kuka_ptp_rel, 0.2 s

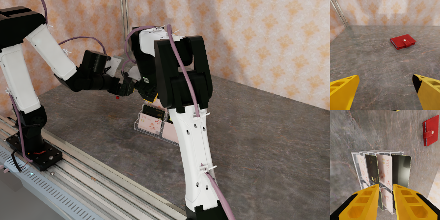R joints 54 125 114 -60 14 -41, 325 76 128, 37 11 -92, 93 3 37, 24. L joints -5 88 23 39 -11 -6, 380 280 83, 89 7 -44, 7 -100 -1, 93. Camera -310 -408 617, 68 47 -57, 58 -82 0

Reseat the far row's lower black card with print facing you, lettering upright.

R: PTP_REL {A1 -0.03, A2 -0.27, A3 -0.43, A4 0.36, A5 -0.03, A6 0.01}
R: GRIP(23.8)
